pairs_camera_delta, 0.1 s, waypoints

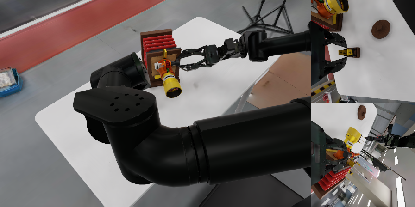R 102 -179 955, -98 20 2, -20 -98 6, 28. L -123 31 864, -16 30 94, -92 31 -25, 43. Camera 789, 0 -63 -77

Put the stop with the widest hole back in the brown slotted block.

R: position x=+0 y=+0 z=+0 rotation rx=-0.3 ry=+0.4 rz=+0.2 grip=-28 | L: position x=-10 y=-22 z=+4 rotation rx=+0.5 ry=-0.3 rz=+0.1 grip=-1
